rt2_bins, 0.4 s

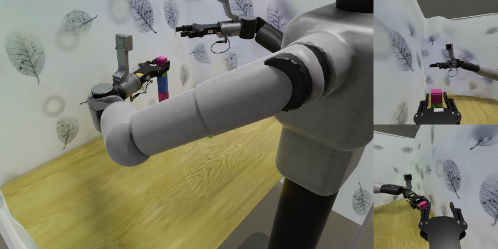R 586 -115 337, 47 88 -1, 88 -47 -1, 58. L 561 13 262, 25 -97 8, -97 -25 0, 45. Camera -182 620 632, 60 -59 -54, -70 -71 0

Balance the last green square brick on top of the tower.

0 128 128 128 128 128 128 46 120 160 155 128 128 127 47
